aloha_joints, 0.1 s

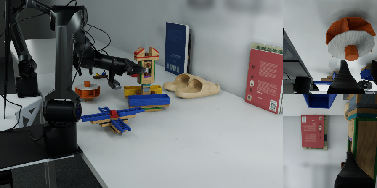R joints 58 108 -58 -94 61 -48, 375 -59 153, 96 -10 -26, 10 99 -1, 31. L joints -17 78 -48 -33 58 -91, 205 127 117, -1 -49 -87, 100 -2 0, 40. Camera -200 -1169 451, 44 84 -30, 89 -46 1
[-0.299, 1.363, -0.829, -0.578, 1.020, -1.589, 0.40, 1.008, 1.886, -1.008, -1.645, 1.070, -0.833, 0.31]

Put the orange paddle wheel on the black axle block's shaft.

[-0.337, 1.393, -0.800, -0.598, 0.956, -1.580, 0.40, 1.009, 1.885, -1.005, -1.643, 1.063, -0.831, 0.00]
